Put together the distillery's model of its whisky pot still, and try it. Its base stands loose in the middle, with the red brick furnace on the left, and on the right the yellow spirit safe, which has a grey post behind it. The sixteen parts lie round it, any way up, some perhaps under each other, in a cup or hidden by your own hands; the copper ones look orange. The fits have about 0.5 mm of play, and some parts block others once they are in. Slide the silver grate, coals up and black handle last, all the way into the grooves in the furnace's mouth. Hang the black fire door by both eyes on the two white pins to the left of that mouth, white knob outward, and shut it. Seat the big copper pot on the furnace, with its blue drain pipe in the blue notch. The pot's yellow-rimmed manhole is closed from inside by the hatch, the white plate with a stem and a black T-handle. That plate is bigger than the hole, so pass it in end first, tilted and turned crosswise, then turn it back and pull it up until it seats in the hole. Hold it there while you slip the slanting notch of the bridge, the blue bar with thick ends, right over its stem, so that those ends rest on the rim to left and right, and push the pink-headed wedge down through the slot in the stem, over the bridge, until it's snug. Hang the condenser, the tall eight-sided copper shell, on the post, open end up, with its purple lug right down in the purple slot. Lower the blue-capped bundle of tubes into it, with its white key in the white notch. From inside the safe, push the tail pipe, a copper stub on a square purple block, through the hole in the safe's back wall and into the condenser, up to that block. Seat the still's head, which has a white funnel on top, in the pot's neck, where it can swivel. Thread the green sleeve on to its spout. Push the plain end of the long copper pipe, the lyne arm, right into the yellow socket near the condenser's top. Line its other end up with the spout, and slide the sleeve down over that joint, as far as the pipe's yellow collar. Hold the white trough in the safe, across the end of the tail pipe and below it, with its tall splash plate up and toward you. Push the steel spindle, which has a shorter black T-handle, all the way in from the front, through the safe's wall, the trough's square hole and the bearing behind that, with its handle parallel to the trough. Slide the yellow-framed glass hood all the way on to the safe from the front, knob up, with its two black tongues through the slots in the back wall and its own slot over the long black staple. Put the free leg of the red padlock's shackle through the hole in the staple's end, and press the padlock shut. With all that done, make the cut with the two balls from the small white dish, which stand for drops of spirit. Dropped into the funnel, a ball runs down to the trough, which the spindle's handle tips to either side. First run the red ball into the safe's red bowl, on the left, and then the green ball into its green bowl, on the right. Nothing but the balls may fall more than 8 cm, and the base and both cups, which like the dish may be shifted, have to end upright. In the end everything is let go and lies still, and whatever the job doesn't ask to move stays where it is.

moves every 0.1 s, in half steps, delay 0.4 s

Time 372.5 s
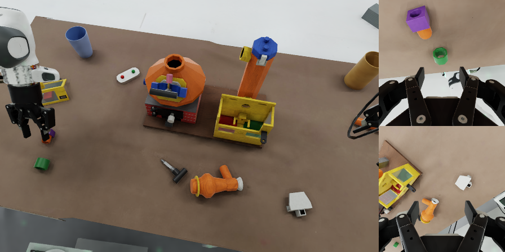C563 R593622298477597512549522416075e593561172 L387673324495578437598490481062e396564261

L499526484490496510500
L499524486492498510500
L499524486491498508500
L499526486493498507500
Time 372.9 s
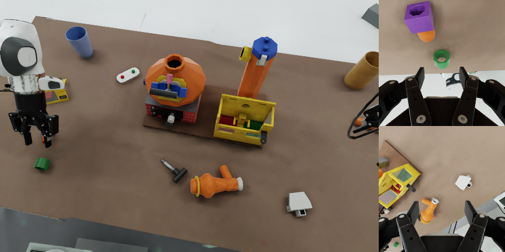C563 R593622298477597512549522416075e593561172 L386678320494574433599495486062e397565265

L500524488493500507500
L501520492493500507500
L501514496493500507500
L502512498495502505500
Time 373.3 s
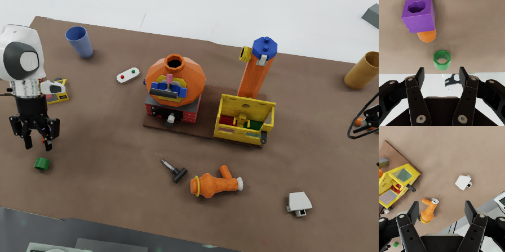C563 R593622298477597512549522416075e593561172 L386680318494573432599497488062e397565265

L502510500495502505500
L502510500495502505500
L502510500495502505500
L502506500495502505500
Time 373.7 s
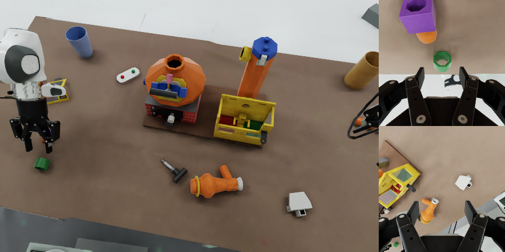C563 R593622298477597512549522416075e593561172 L386682317494572431599498489062e397565266

L503502504
L503498506
L501494504
L498494502
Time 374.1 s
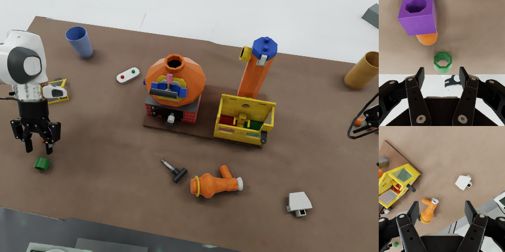C563 R593622298477597512549522416075e593561172 L386683317493571430599499489062e398566267

L498494498
L499494496
L499496496
L499498496
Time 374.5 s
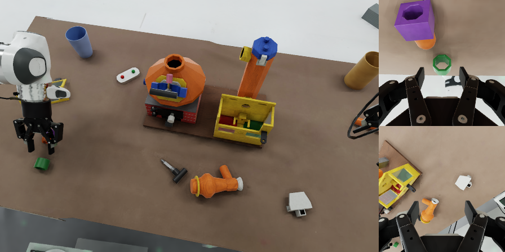C563 R593622298477597512549522416075e593561172 L386684317491570430599500488062e399566268

hold
hold
hold
hold
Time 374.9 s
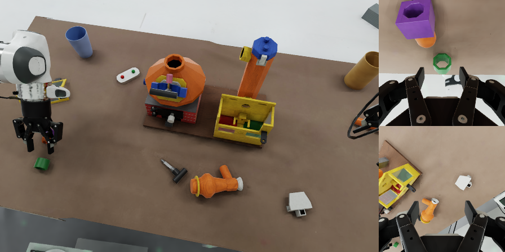C563 R593622298477597512549522416075e593561172 L386683317491570429599500488062e399566268

L501504494
L500510490
L498518480
L499526472
L498526476
L498526478
L498526480
L499524482506500499500
L499522482506500499500
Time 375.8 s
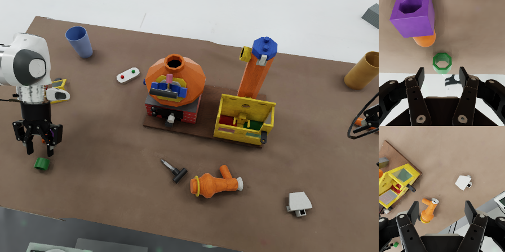C563 R593622298477597512549522416075e593561172 L386684315492569428599500489062e399566268

L499520482506500499500
L499520482506500499500
L499518482506500499500
L497514486506500499500
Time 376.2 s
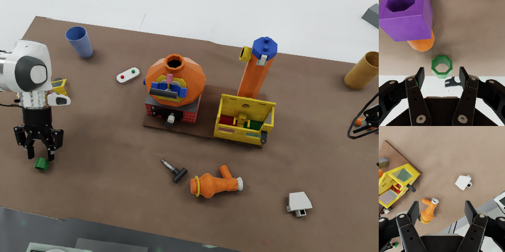C563 R593622298477597512549522416075e593561172 L386687312492568428599500489062e399566268

L498510490506500499500
L499506494508500499500
L499504496508500499500
L499504496508500499500
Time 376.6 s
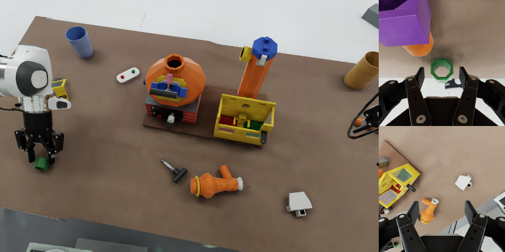C563 R593622298477597512549522416075e593561172 L385690310492568427599500489062e399566268

L501500494
L501498494
L501496496
hold
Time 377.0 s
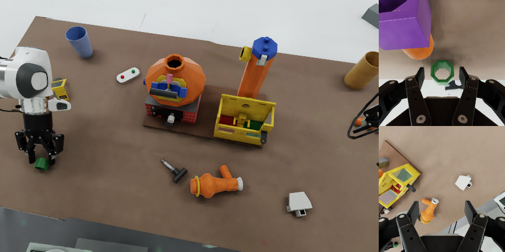C563 R593622298477597512549522416075e593561172 L385691310492569428599500489062e398566268

hold
hold
hold
hold
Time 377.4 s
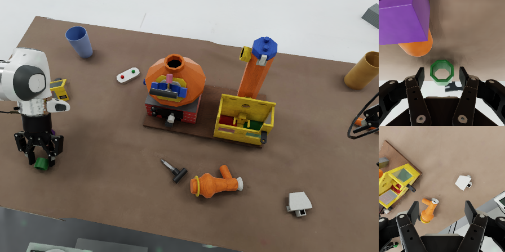C563 R593622298477597512549522416075e593561172 L385691309493571430599499489062e398565266

L500502502498500500460
L500502502498500500460
L500502502498500500460
L500502502498500500460
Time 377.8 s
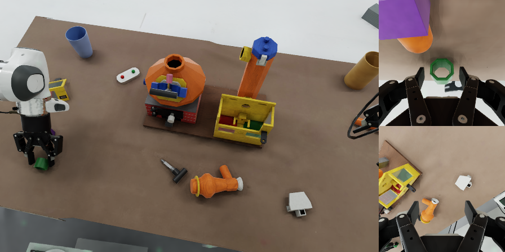C563 R593622298477597512549522416075e593561172 L385690309493571430599499489062e397565265

L500502502498500500464
L500502502498500500464
L500502502498500500464
hold
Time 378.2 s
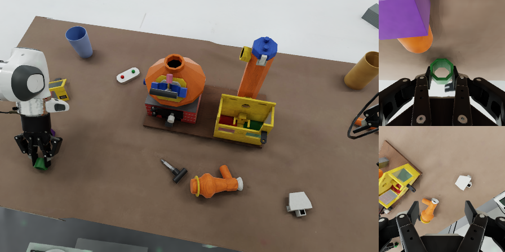C563 R593622298477597512549522416075e593561172 L385690309493571430599499489036e397565265

hold
hold
hold
hold
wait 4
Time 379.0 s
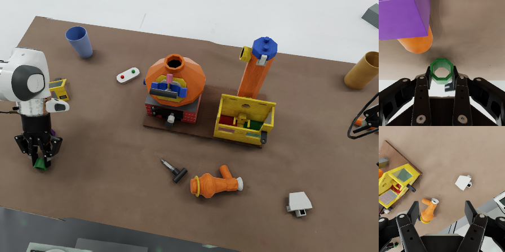C563 R593622298477597512549522416075e593561172 L385690309493571430599499489036e398565265

hold
hold
hold
hold
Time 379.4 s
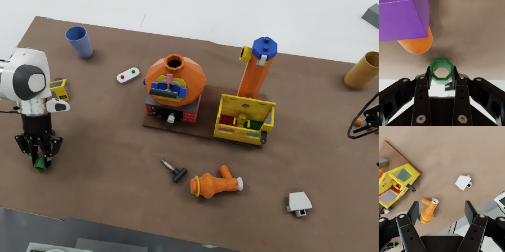C563 R593622298477597512549522416075e593561172 L385690309492570429599499489036e398565266

hold
L500490502502502500490
L500476502
L504454501506512497490
L508432499509520494490
L523420490513532492490
L540414483516542487490
L560424473518548487490
L574440462520554486490
L581456455518556487490
L583468454518556487490
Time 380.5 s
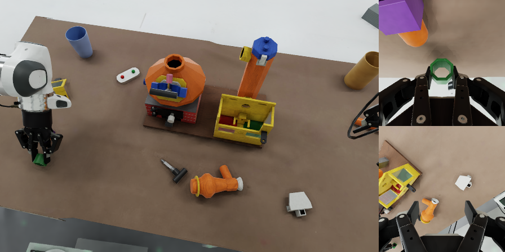C563 R593622298477597512549522416075e593561172 L386687311489572431599499483036e398564264

L582476457516558489490
L578476461517558491490
L577476464515558491490
L577476466515558491490
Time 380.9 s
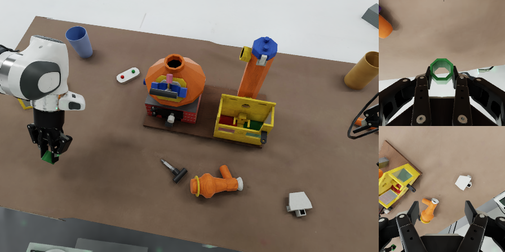C563 R593622298477597512549522416075e593561172 L399678310476578442591496458036e397561251

L575474466513558494490
L574474468511558496490
L574472468510560498490
L572474473510560498490
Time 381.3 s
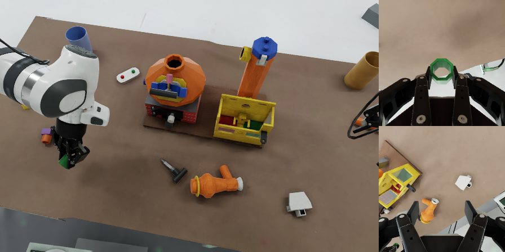C563 R593622298477597512549522416075e593561172 L413677307465582455576497435036e397559243

L572474473508560501490
L573472475506558501490
L573470479505558503490
L576468482503558506490
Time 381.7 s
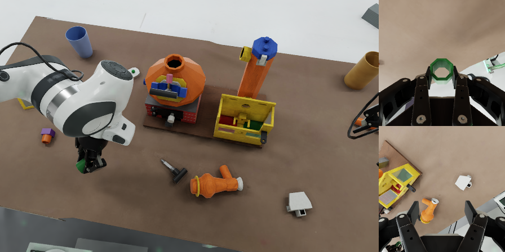C563 R593622298477597512549522416075e593561172 L427675303454583469555499417036e398559239

L577470486502556510490
L579472488500556512490
L575484488499554516490
L573494489497554519490
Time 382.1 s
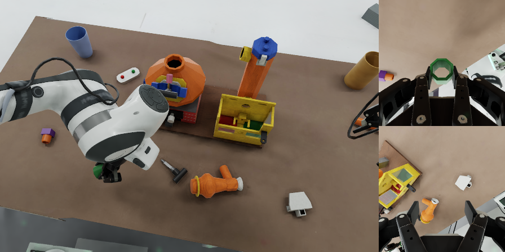C563 R593622298477597512549522416075e593561172 L440673300446583485530502405036e401559237

L560512493496550521490
L546526496496548523490
L527536501496544523490
L513540504496538521490
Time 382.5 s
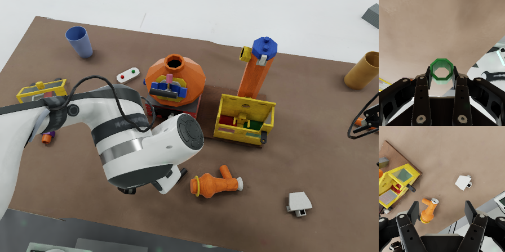C563 R593622298477597512549522416075e593561172 L453671297441581502503505400036e404559237

L505528505497528515490
L501522508498522511490
L499514508499518506490
L499510508499518506490
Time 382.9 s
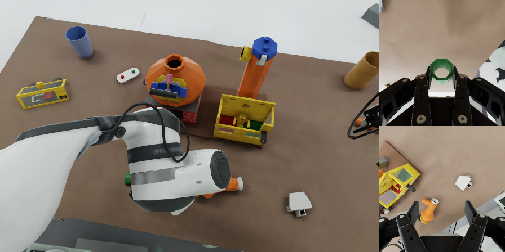C563 R593622298477597512549522416075e593561172 L460677295435575516480503402036e412561242

L499508506501514504490
L497508505501512504490
L494508503500510502490
L494504503502508502490
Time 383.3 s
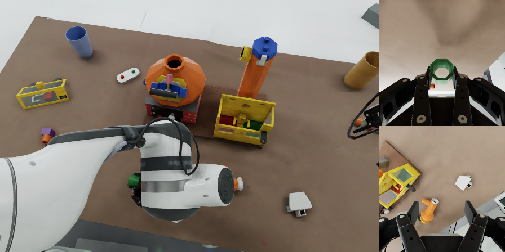C563 R593622298477597512549522416075e593561172 L461683296433571520471500404036e417563245

L492504503502508502490
L492504503502506502490
L492502501502506502490
L492498501502506502490
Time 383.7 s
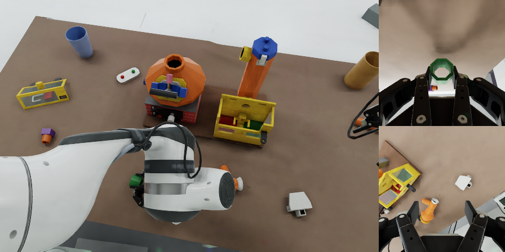C563 R593622298477597512549522416075e593561172 L462686296433571522468499405036e419563247

L492494503504506501490
L492492503504506501490
L494490503504504499490
L494490503
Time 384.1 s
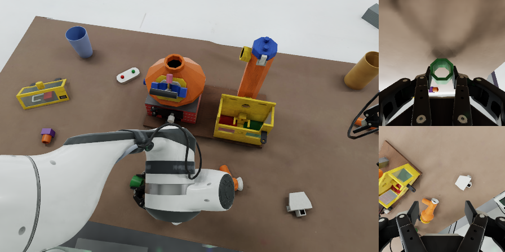C563 R593622298477597512549522416075e593561172 L462687296433571522467498406036e420564248

L492490501
L492490501
L492490501
L492490501
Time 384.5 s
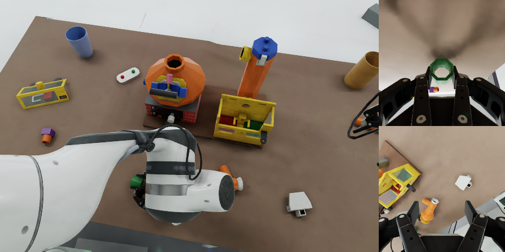C563 R593622298477597512549522416075e593561172 L462688296433570523466498406036e420564248

L494490503
L496492501
L498496500
hold
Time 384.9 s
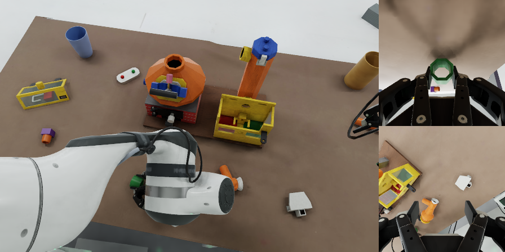C563 R593622298477597512549522416075e593561172 L461688296433570524465498406036e420564247

hold
L502504498
L502504500
L502508500
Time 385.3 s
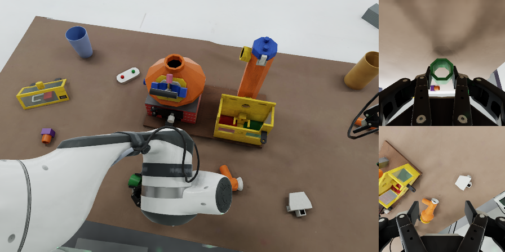C563 R593622298477597512549522416075e593561172 L460686296433570525465500406036e418563246

L502512500
L502518500
L502522500
L502522502
L502522502
L500500500500500500490
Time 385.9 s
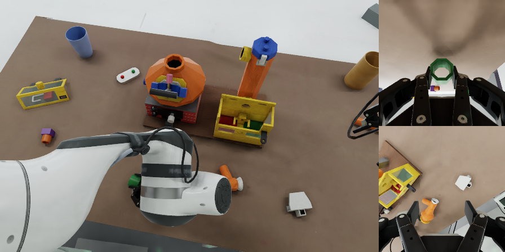C563 R593622298477597512549522416075e593561172 L460686296434571525465500406036e418563246

L500500500
hold
hold
L500500500500500500514
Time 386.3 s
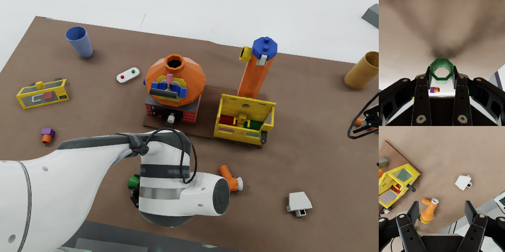C563 R593622298477597512549522416075e593561172 L460688296434571525464499407036e418563246

L500500500500500500514
L500500500500500500514
L500500500500500500509
hold
hold
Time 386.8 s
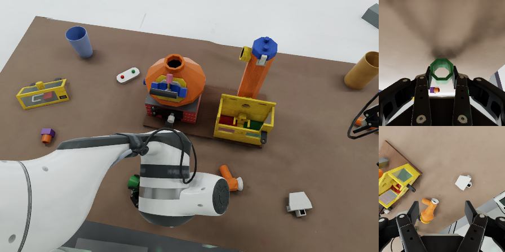C563 R593622298477597512549522416075e593561172 L460688296434571525464499407039e418563246

hold
hold
hold
hold
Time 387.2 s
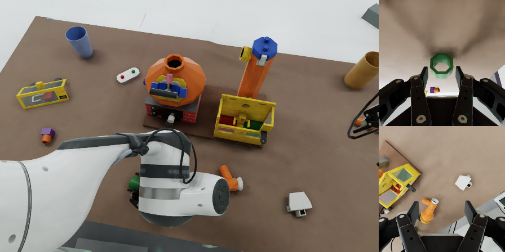C563 R594622298477597512549522416075e593561172 L460688296434571525464499407050e418563246

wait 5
R511502506500504502500 L508490497
R525502514498506502500 L517482495
R550510528496514503500 L529466491503496493500
R568516540494518503500 L538450485504494489500
R558514538496516503500 L532454484503492491500
R562522541494518501477 L518450485504488487500
R565528543494518501477 L504450487505484483500
R569530544494520501477 L496450489506482479500
R575536545492524501492 L479446498506478475500
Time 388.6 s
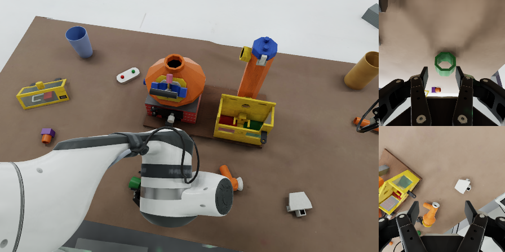C563 R600623301477597512544522413075e593560175 L463685296437573526464503407050e417562245

R578540547492526501500 L464448504505478471500
R578542549492526501500 L453448511504476467500
R553530537494520499500 L460464505504482475500
R553530537494520499500 L460464503504482475500
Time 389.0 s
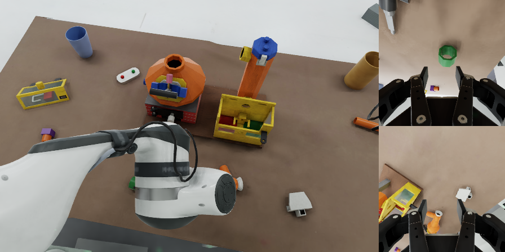C563 R610628306477597512536520409052e594558182 L466678296441577526469509405050e411561240

R556532539494522499500 L460462503501482473500
R567536543494526501500 L456456506501480469500
R553528533494520501500 L466466504500484476500
R555532537494522501500 L464460504500484476500
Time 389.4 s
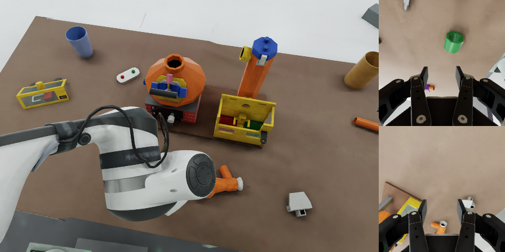C563 R620634311477597511527518405052e597557191 L461670299449583524481517403050e400559233

R556534541494522501500 L464458504499484474500
R565540545494526501500 L461452509499482470500
R547530536494520503500 L469462506498488476500
R552532539494522503500 L467460506497486474500
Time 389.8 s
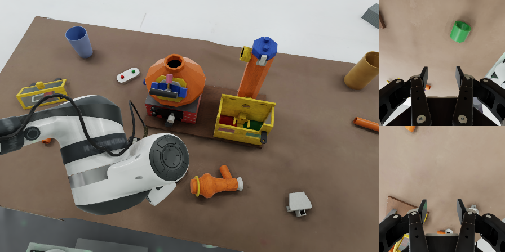C563 R629640315478597511519515403052e599557199 L455664301457587523492521403050e391559226

R555534545494524503500 L466456504499484474500
R562538550495526505500 L463450509499482470500
R544528543497522505500 L472462505498486476500
R547530546497522505500 L470458505497486474500
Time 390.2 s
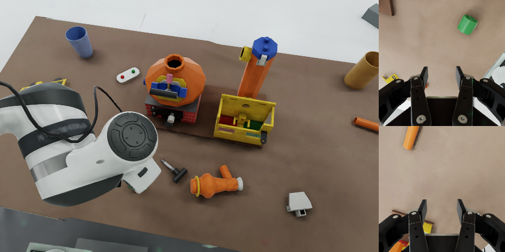C563 R638645319479597510510512401052e602558206 L450658304465591521503523403050e383561219

R550532550497524507500 L469456506497484472500
R557536555497528507500 L463450509497482470500
R543526547499522506500 L470460505496488476500
R548528550499524506500 L470456503496486476500
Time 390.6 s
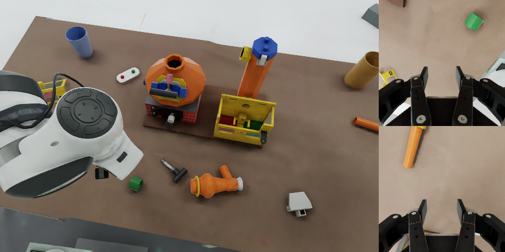C563 R647651322480598509503509400052e604559214 L446652306473594519513524404050e376564214

R550530554499526506500 L468454504493484475500
R559532558499528506500 L463446507493480471500
R566538561497530507500 L455436510492478469500
R569544565497530507500 L452428513490476467500
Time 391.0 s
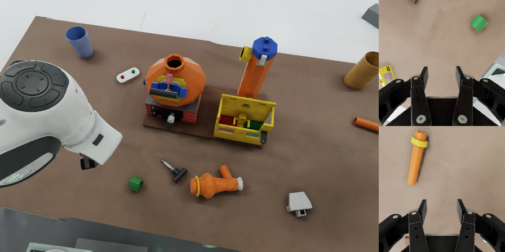C563 R656657327481598508493506400052e608562223 L440645309484597518525522406050e371567208

R560542562497528507500 L457430510490478469500
R545548559497528507500 L455428510488478470500
R530548552497526507500 L457430512488478470500
R518542545497524507500 L461436511489482472500
